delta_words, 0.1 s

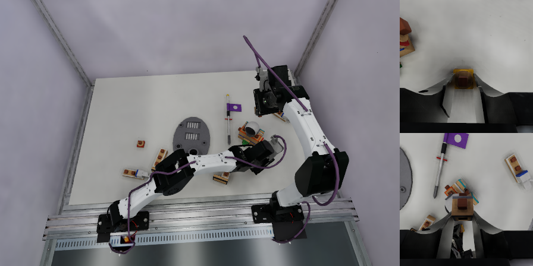R 237 767 551, -14 83 54, 97 1 24, 31. L 252 954 399, 60 72 35, 51 0 -86, 30. Camera 974, -1 86 51, 100 1 0

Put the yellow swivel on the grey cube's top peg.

R right 0 tipaway 0 close 31 L right 0 close 30
